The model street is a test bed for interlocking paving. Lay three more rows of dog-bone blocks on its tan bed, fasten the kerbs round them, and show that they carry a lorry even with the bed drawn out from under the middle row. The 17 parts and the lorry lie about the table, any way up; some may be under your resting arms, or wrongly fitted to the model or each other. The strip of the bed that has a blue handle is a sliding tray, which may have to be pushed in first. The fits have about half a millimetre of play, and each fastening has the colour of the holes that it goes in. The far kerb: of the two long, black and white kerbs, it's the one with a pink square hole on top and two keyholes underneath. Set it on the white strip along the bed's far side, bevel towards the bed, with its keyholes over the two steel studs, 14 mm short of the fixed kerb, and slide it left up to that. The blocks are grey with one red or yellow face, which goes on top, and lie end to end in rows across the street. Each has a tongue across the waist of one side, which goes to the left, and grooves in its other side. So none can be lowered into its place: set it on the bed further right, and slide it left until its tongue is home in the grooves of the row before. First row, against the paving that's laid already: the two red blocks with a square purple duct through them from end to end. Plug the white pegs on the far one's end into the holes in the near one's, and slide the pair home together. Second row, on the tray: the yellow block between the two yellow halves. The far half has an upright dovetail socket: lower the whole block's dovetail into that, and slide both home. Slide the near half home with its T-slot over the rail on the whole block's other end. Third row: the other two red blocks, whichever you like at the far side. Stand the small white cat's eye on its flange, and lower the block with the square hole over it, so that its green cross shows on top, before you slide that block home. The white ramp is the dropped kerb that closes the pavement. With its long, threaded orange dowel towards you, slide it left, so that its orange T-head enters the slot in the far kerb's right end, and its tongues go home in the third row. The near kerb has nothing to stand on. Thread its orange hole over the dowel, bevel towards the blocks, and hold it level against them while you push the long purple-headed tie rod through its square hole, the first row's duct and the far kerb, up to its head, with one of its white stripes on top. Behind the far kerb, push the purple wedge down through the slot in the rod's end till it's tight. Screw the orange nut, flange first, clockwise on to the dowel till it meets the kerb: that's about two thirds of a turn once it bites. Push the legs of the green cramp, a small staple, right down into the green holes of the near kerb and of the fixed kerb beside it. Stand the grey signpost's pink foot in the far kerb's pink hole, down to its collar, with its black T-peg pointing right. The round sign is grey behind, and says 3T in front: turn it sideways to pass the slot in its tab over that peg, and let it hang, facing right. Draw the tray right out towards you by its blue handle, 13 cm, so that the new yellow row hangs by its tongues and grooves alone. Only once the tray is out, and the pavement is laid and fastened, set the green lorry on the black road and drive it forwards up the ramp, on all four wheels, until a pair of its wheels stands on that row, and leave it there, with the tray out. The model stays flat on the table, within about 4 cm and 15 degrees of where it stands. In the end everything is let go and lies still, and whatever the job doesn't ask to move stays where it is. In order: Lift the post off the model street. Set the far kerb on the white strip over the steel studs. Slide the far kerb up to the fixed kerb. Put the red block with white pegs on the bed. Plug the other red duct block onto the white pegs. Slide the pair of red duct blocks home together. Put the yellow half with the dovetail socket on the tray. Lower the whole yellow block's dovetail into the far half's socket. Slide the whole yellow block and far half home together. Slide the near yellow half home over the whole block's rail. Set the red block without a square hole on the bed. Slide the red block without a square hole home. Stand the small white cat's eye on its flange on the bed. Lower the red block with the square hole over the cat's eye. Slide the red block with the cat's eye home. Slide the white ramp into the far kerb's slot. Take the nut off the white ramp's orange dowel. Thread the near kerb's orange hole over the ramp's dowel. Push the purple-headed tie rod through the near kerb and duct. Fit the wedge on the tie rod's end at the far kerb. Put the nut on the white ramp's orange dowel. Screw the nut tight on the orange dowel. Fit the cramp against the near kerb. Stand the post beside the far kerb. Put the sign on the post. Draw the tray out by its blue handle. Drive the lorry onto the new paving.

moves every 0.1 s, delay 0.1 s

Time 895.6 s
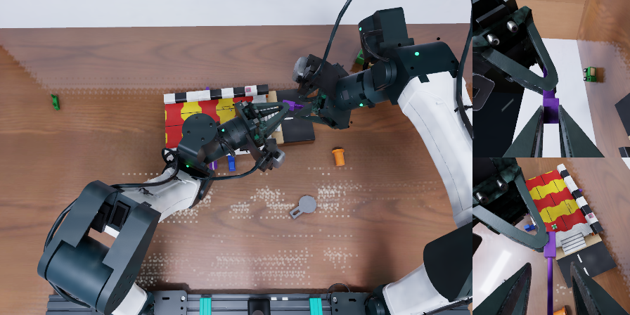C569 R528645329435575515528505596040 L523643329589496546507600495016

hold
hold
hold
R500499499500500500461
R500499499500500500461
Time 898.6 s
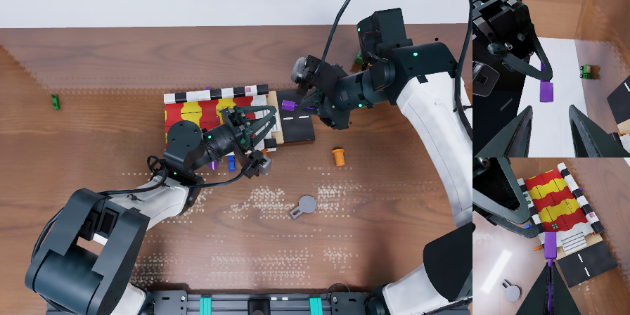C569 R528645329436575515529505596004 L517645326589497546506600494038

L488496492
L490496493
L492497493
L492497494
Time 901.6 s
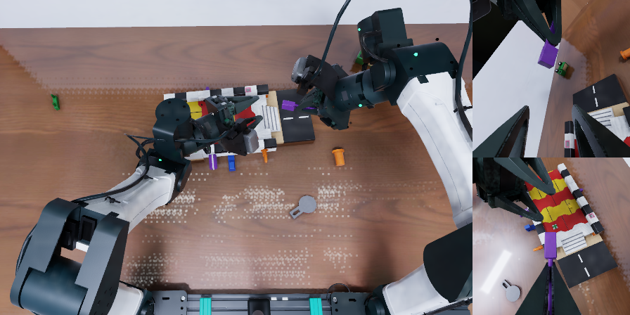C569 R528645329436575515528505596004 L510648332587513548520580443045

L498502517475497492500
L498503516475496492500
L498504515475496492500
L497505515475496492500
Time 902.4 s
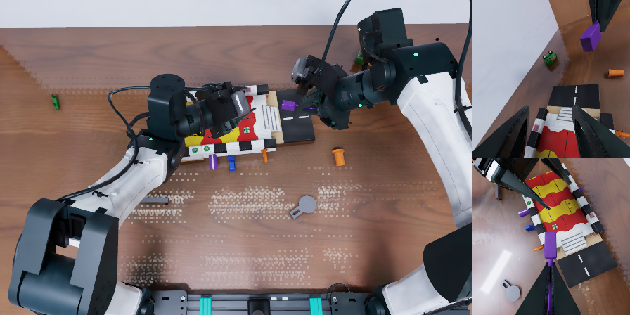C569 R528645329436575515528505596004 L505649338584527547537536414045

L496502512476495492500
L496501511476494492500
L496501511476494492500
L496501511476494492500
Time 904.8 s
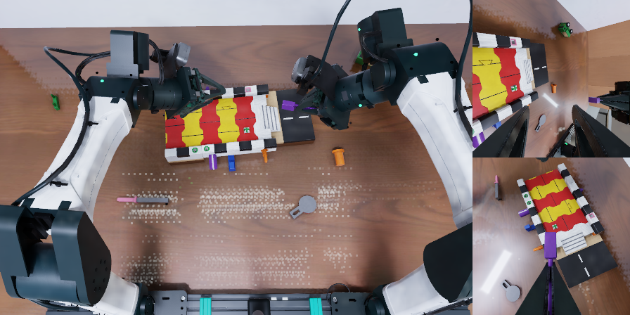C569 R528645329436575515528505596004 L488646339578555531558419499045

L498497503485494494500
L498497502484494495500
L497496503485494495500
L499497505491496496500
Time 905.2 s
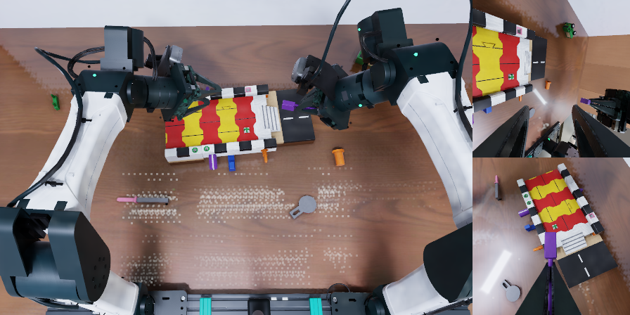C569 R528645329436575515528505596004 L487644338578556528554417518045

L501499506495498497500
L502501505497500498500
L503501505
L503501505
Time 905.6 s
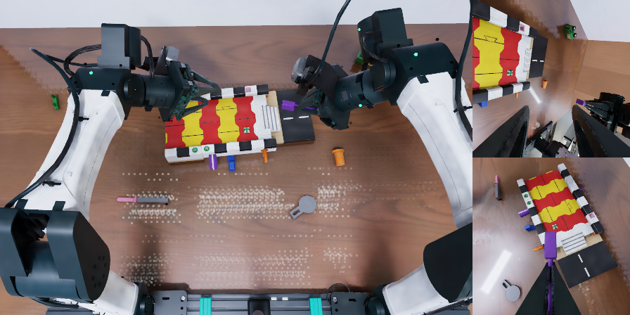C569 R528645329436575515528505596004 L486644338578556528551417524045

L502501505
L502501506
L503501505
L502501505
L502501505
L502501506
L502501505
L502501505
L500499503493498498500
L497496500486495496500
L495493500481492494500
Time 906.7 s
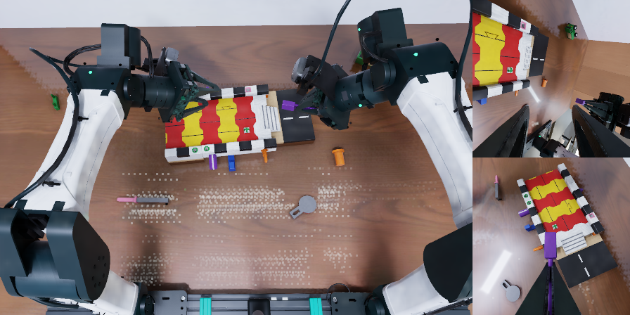C569 R528645329436575515528505596004 L486643337578557526550418529045

L494492501480490493500
L495492500479489493500
L496492499478489493500
L496491498477489493500
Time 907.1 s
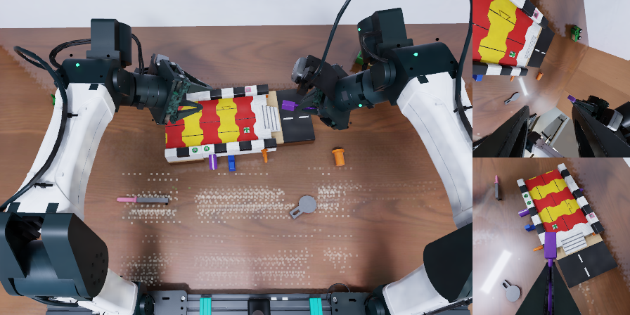C569 R528645329436575515528505596004 L483641334578559523541425552045

L496491499477489493500
L495491499478488493500
L496491499478488493500
R485501503504497501497 L496491498478489494500
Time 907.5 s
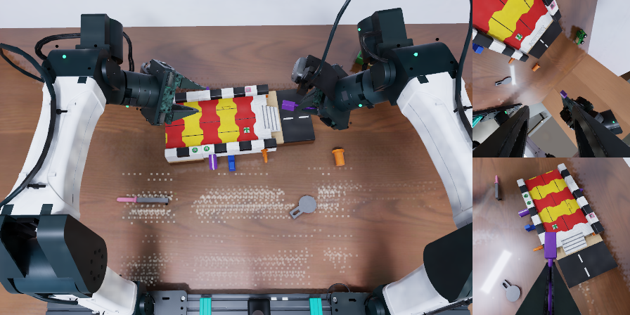C569 R528645329436575515528505596004 L480637331578560519529438573045

R470502505508493501497 L497491498480490494500
R468504503508493501497 L498494501484492495500
R467507500506493501497 L498494500484492495500
R466509501506493501497 L498493499483491495500
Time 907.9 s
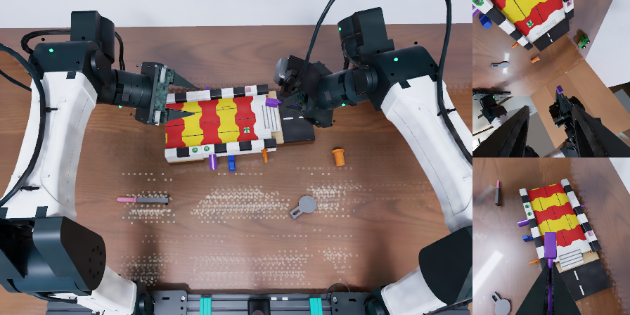C569 R519644331433572517520495598004 L479634328579560516518453587045

R470508501506494501497 L498494500485492495500
R468510499505494501497 L498495501486493495500
R470512499504495501497 L499497501487494495500
R470511498504495501497 L499498501488494496500
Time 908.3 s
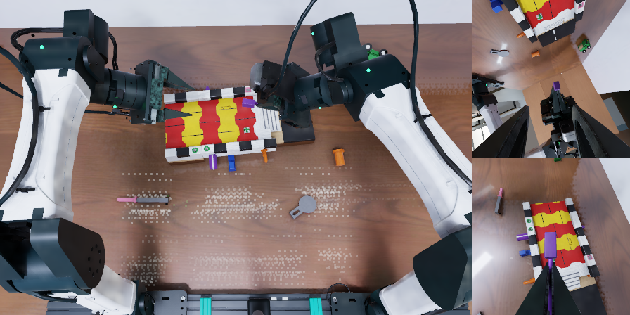C569 R507643331428567518511485598004 L477632326579560514509466594045

R482514499 L500500503491496497500
R486515500500499499497 L501504504494498497500
R487515502501500499497 L502507505497500498500
R486514501501499499497 L502510504497500498500
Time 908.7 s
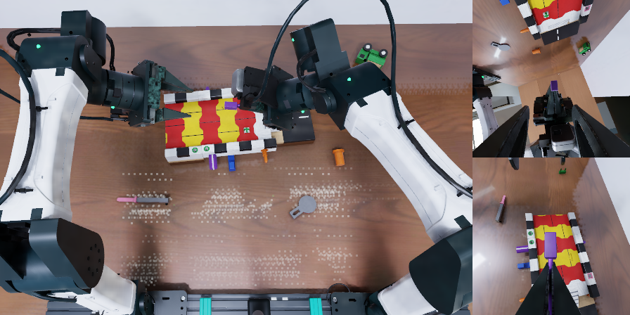C569 R499642329425564518506479598004 L477632326579559513504473596045

R488515500 L502512504497501498500
R491514502500500498497 L502513502497501498500
R493515503 L502512503497501498500
R494516504499501497497 L502512502497501498500
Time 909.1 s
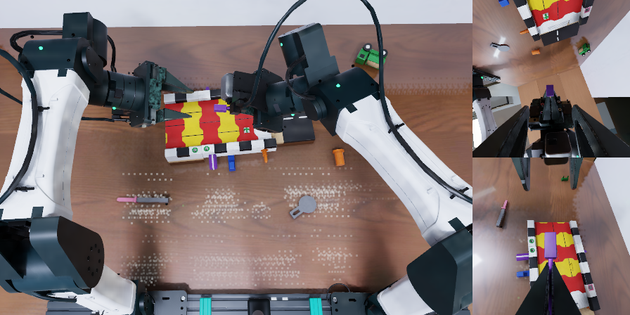C569 R494641328423562517503477597004 L477633326580559513504473596045

R493516504500501497497 L502511502498501498500
R492516504500501498497 L503511502498501498500
R495517505499501497497 L503508502498501498500
R499519505497502497497 L503506501498501498500
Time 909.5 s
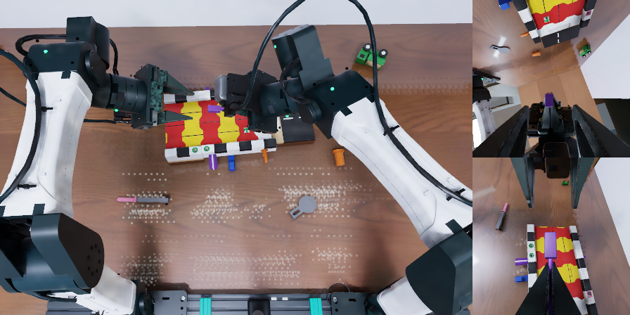C569 R492641327422560517501474597004 L477636326580559513504474596045

R501518506498503497497 L503505501
R501518506497503497497 L502504501
R501518506497503497497 L502504501
R501517506498502497497 L502504501
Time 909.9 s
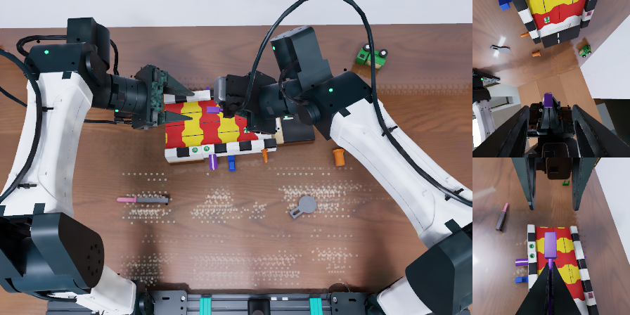C569 R491641327422560517501474597004 L477636326580559513503474596045

R501517506498502497497 L502504501
R501517506498502497497 L502504501
R501517506498502497497 L502504501
R501517506498502497497 L502504501
R501517506498502497497 L502504501
R501516506498502497497 L501504501
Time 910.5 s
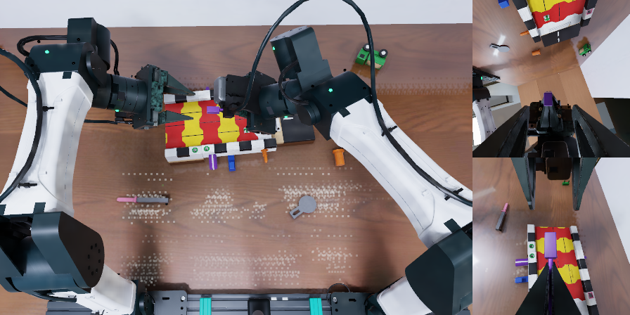C569 R491642327422561517501474597004 L477636326580558513503474597045

R501512504498502497497 L501504501
R501506503 L501504501
R501502502 L501504501
L501504501
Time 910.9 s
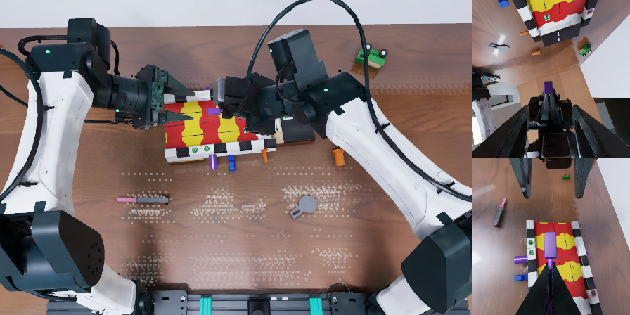C569 R492645328424563517502476597004 L477636327581558513503474597045

L501504501
L501503500
hold
hold
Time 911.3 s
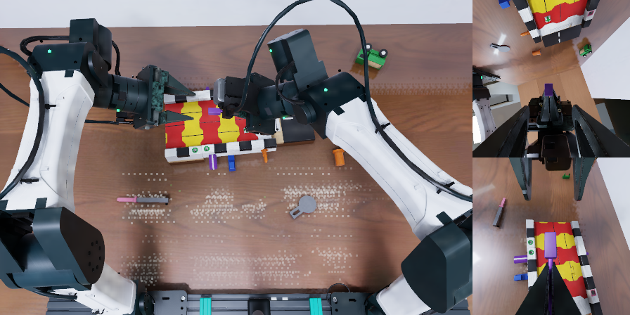C569 R492645328424563517502476597004 L477637327581558512503475597045

hold
hold
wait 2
L509505500
L517509501
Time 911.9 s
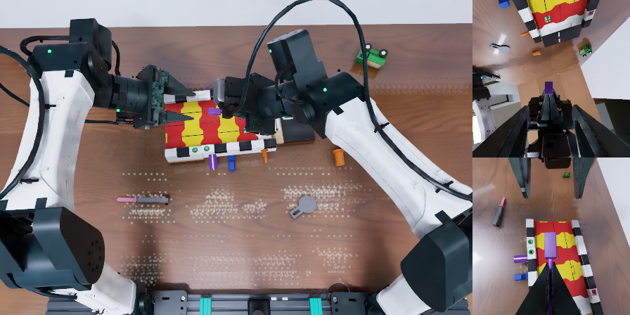C569 R492646328424563517502476597004 L477637327581558512503475597045

L515507500
L516505497
L514503499
L513501498
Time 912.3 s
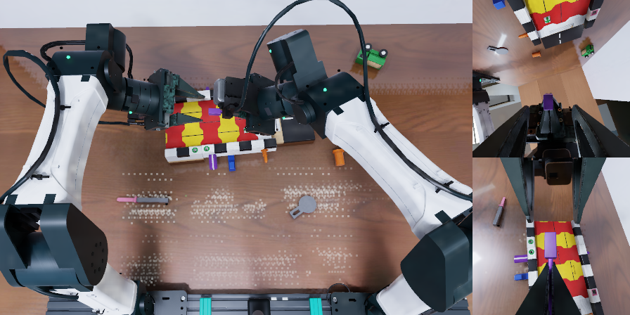C569 R492646328424563517502476597004 L482642328581557511504475597045

L512499498
L509498498
R499498500 L509497498
L506495498
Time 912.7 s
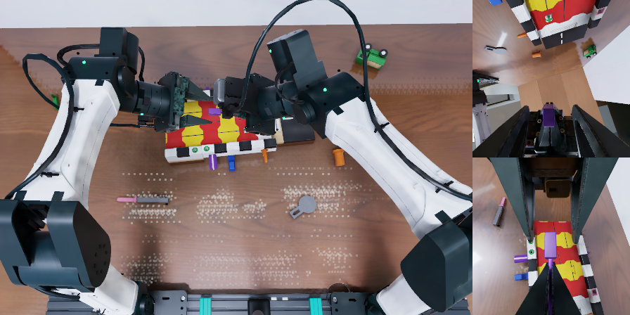C569 R492646328424563517502476597004 L485645328582557510504476597045

L506494498
L507495499
L508496498
L506494498
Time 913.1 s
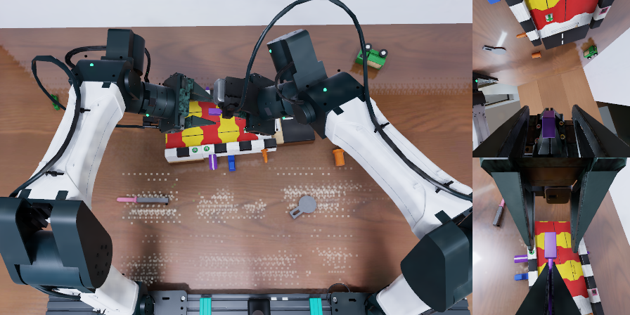C569 R492646328424563517503476597004 L487646329582557510504477597045

L503493497
L501491498
L501491498
L501490498502499502500
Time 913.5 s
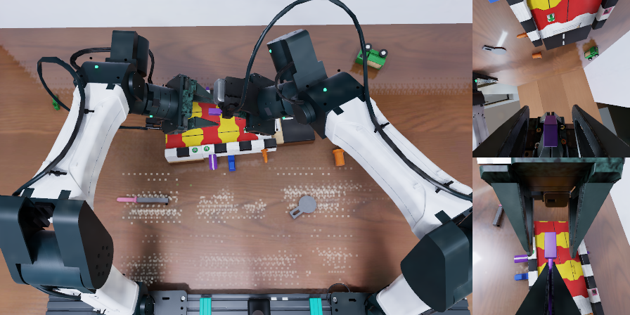C569 R492646328424563517503476597004 L488647328582557510504478597045

L501490498502499502500
L501490499503499502500
L501490499503499502500
L501489499503499502500
L501489499503499502500
L501489499503499502500
L501489499503499501500
L501489499503499501500
L501490499503499501500
L501491499
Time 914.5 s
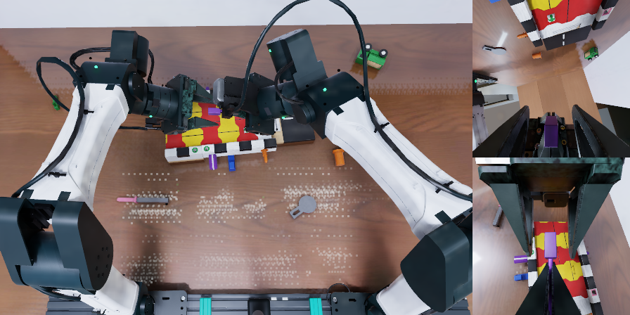C569 R492645328424563517503476597004 L488647328581558510504478598045

L501491499
L501491499
L501492499
L501492499
L501492499
L501492499
L501492499
L501493500
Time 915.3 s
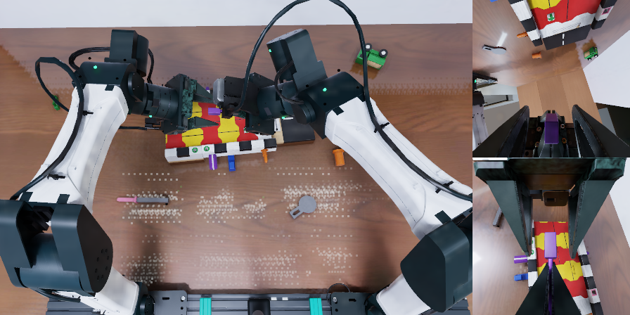C569 R492645328424563517503476597004 L488646328581558511503477597045

L501497500
hold
hold
hold
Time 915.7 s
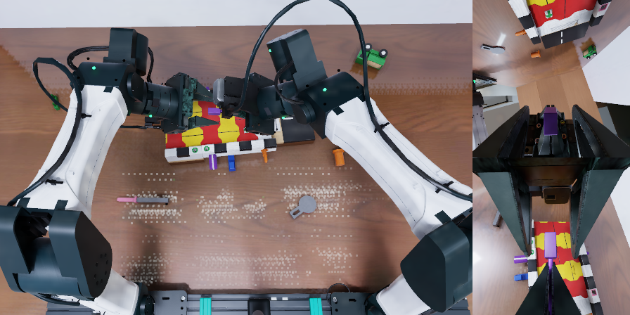C569 R492645328424563517503476597004 L489644328581558512503476597045

hold
L497499501
L494499501
L493498501
L494498502
L495497503
L495497504
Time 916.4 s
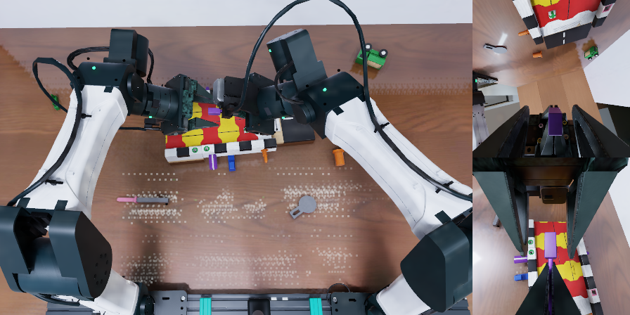C569 R492645328424563517503476597004 L488645327580558511504477597045

L495497504
L495497504
L495497504
L496497505
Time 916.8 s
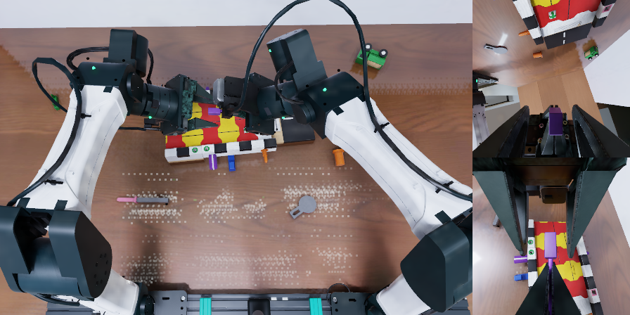C569 R492645328424563517503476597004 L488645327580558511504477597045

L497497504
L499499502
hold
hold
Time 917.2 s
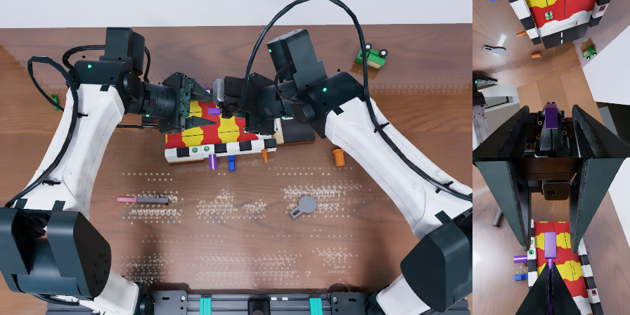C569 R492645328424563517503476597004 L487644328580558512504475597045

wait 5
L500502501
L500502501
L500502501499500500460
L501503501499500500460
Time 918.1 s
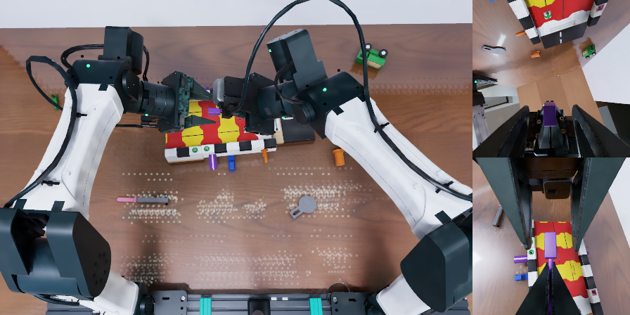C569 R492645328424563517503476597004 L487643328580558512504475597033

L501503501499500500479
L501503501500500500491
L501503501500500500491
L501503501499500500491
L501503501
L501503501
L501503501
L501503501
L501503501
L501503501
L500503501
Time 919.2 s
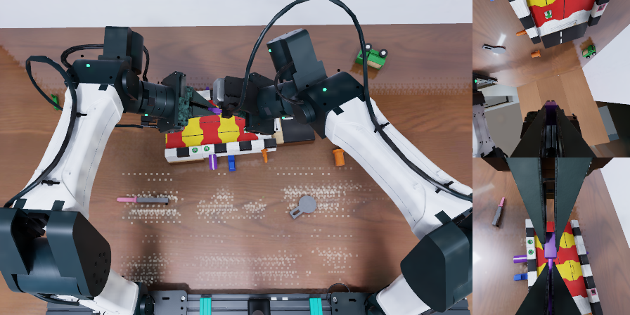C569 R492645329425563518503476597004 L487643328581558512503476597010

L500502501
L500502501
L500502501
L500502501
L500502501
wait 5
R500500499500499501524
R500499500500499501524
R500500500500500500516
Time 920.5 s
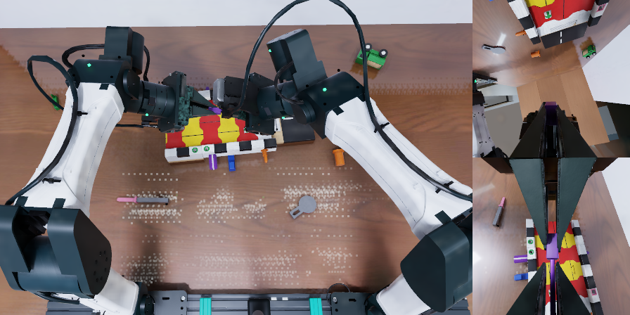C569 R492645328424563517502476597018 L487644328581558512503476597010

R501501502 L500497498
R502502503 L501496498
R502502503 L501496498
R512495502 L501496497
R521488501 L500496498
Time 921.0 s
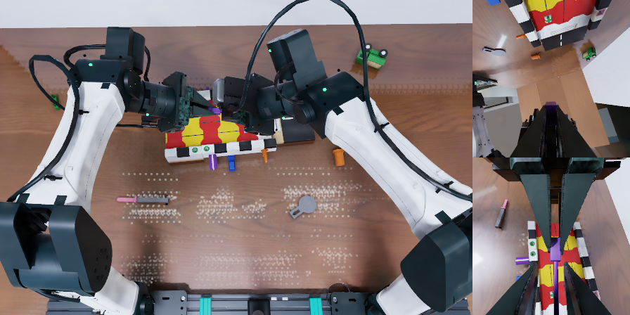C569 R491645328424562516502477597026 L487645329580559512503476597010

R528480499 L501496498
R531470501505502500500 L501496498
R522471501507501501500 L501496498
R512477502508500501500 L500496498
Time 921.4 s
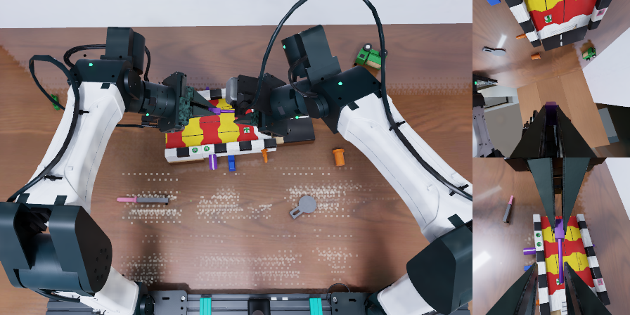C569 R498643326425564514503482598026 L487645329580559511504476597010

R507487502506500500500 L500496498
R507492502504501499500 L501496498
R507493502504501499500 L501496498
R507493503504501499500 L501496498
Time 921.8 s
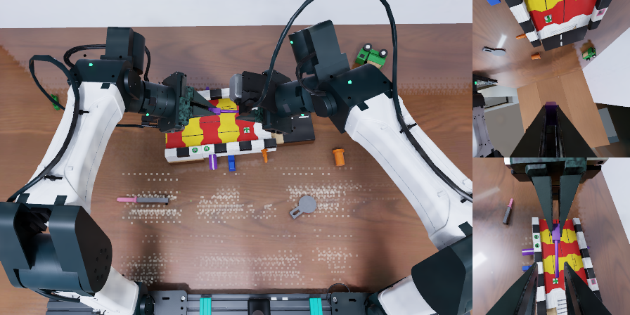C569 R498640326423563514502479598026 L487645329580559511504476597010

R507493503504501499500 L500496498
R507493503504502499500 L500496498
R508493503504502499500 L501496498
R508493503504502499500 L501496498
R508493503504502499500 L501496498
R507493503504502499500 L500496498
R508493503504502499500 L500496498
R507494503503502498500 L501496498
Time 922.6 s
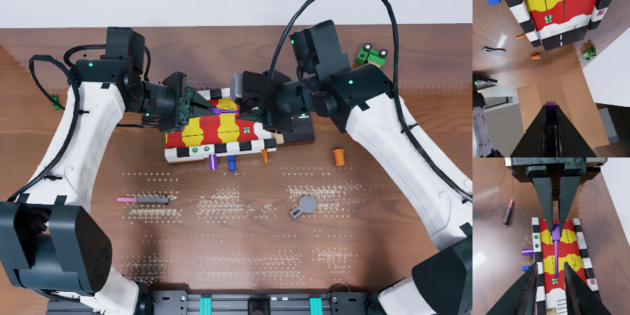C569 R499640326423562515502479598026 L487645329580559511504476597010

R506496503503502498500 L501496498
R506496503503502498500 L501496498
R506496503503502498500 L500496498
R506496503503502498500 L500496498
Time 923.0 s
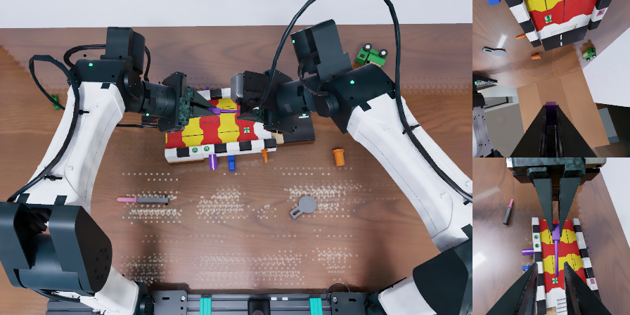C569 R499639326423562515502479598026 L487645329580559511503476597010

R505496503503502498500 L500496498
R505496503503502498500 L501496498
R506496503503502498500 L501496498
R506496503503502498500 L501496498
R506496503503502498500 L500496498
R505496503503502498500 L500496498
R514505507499508496526 L501502503506503505491
R523514510494515494526 L501507508512506510491
R530523511490521493512 L499512514517509514491
R534531509486524492500 L498515518519511517491
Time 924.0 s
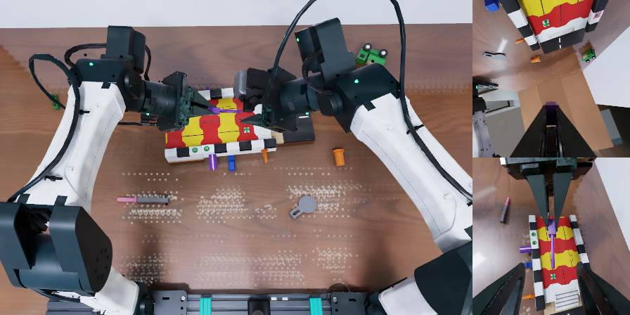C569 R502640327425564518507480598052 L487645330578562513506472596010

R535536508485525491500 L496519520519512518491
R536536508485526491500 L495522521518512520491
R537535507486527491500 L495522521518512520491
R537533506487528492500 L495520522518512521491
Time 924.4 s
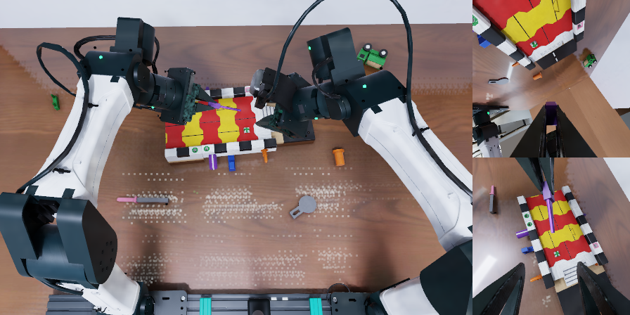C569 R511648329435572524527493596052 L486649335569571517522458588010

R538532504487528492500 L493520522518513521491
R539532502487528492500 L493519522518513521491
R540532501488529492500 L492519522517514522491
R540532499488529492500 L492518522516514522491
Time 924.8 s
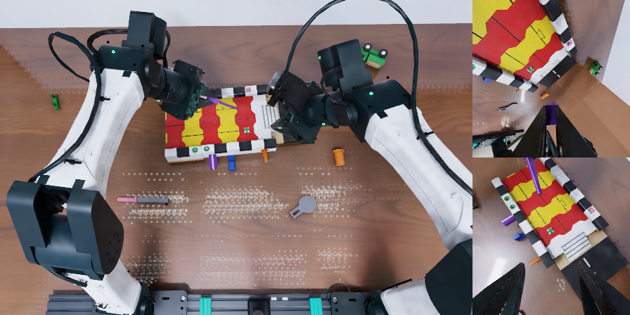C569 R521657330446579529550502587052 L485653341557579523540449576010

R541531498489529492500 L492517523516514523491
R542531497489529492500 L492516523516514523491
R542530495490529491500 L492515523516514523491
R543530494490529491500 L491514523515514524491
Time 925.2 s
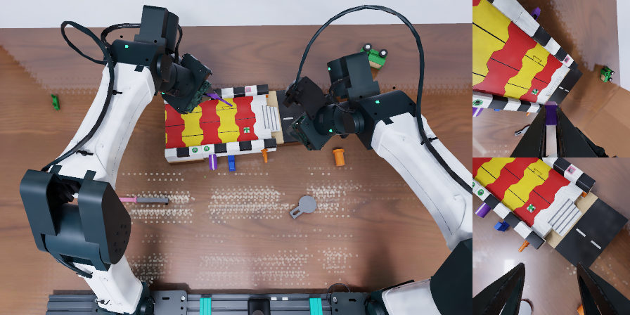C569 R531665329458585532570508571052 L484656347545585529559448562010

R543529492491530491500 L490513523514514524491
R544528491492530492500 L490513524514514525491
R544527489492530491500 L490511524513514525491
R544526487493530491500 L490510523513514526491
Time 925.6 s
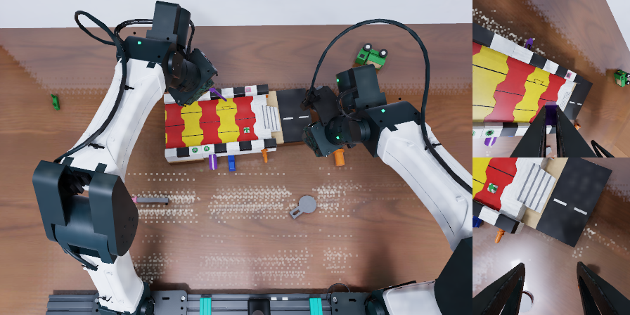C569 R542672326472590533586509550052 L482658353532588536576454546010

R544526486493530491500 L490509523512514526491
R544525484494530490500 L490508522511514526491
R543524484494530490500 L491507522511513526491
R540521483495527491500 L491506520510512524491
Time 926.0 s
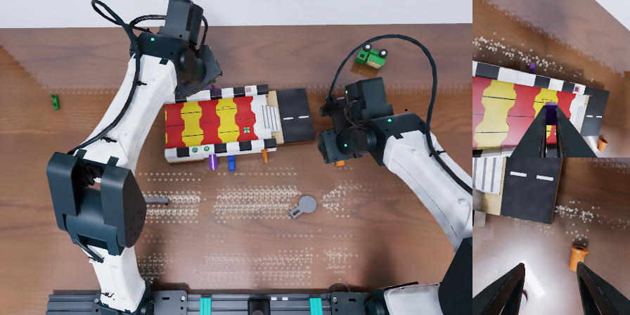C569 R552678322485594531597507525052 L481660359518588543589467530010

R535517486497523492500 L492506516507510521491
R525511490498516493500 L492505517507510522491
R517508493499510494500 L492505519508510524491
R513506494499507495500 L494505515506508520491
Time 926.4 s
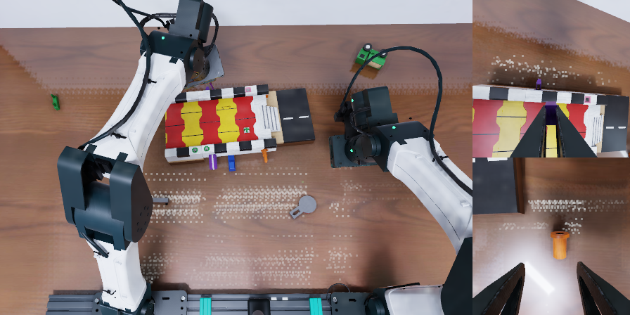C569 R559682320495595530600504506052 L480660364507587549596481519010

R512506494499505495500 L494509511504506515491
R511506494499504495500 L494512508503504511491
R511506494499504495500 L495514507502503510491
R510506494499504495500 L495520502499502509491
